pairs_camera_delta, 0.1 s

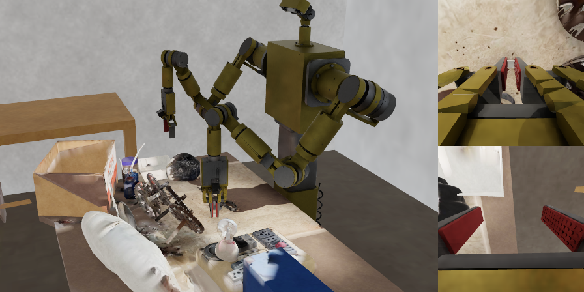R -223 -50 2272, -1 94 34, -35 -32 88, 83. L -16 232 1779, 0 94 34, -99 5 -13, 11. Camera 862, 0 -94 -34

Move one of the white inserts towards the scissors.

R: position x=+0 y=+0 z=+0 | L: position x=-2 y=-16 z=-5 rotation rx=+0.2 ry=-0.1 rz=+0.2 grip=-5
